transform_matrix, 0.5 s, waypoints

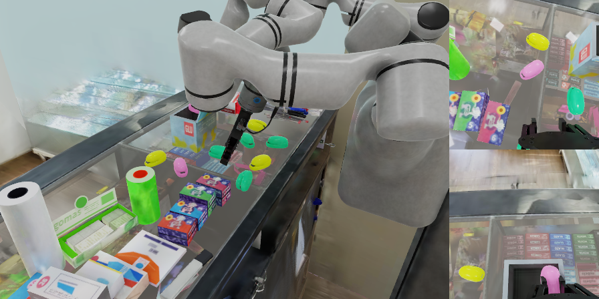R 484 -16 109, 43 0 -90, 0 -100 0, 21. L 320 112 63, 35 -1 -94, 20 -98 9, 41. Camera 9 683 463, 42 -75 -51, -87 -49 0
right matrix: 0.902 -0.002 0.431 0.484 -0.002 -1.000 -0.001 -0.016 0.431 0.000 -0.902 0.109; gripper: 0.021
left matrix: 0.915 0.199 0.350 0.320 0.217 -0.976 -0.013 0.112 0.339 0.088 -0.937 0.063; gripper: 0.041

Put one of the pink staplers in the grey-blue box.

right matrix: 0.903 -0.005 0.430 0.484 -0.005 -1.000 -0.002 -0.017 0.430 0.000 -0.903 0.108; gripper: 0.031
left matrix: 0.915 0.199 0.351 0.320 0.217 -0.976 -0.013 0.111 0.340 0.088 -0.936 0.063; gripper: 0.042
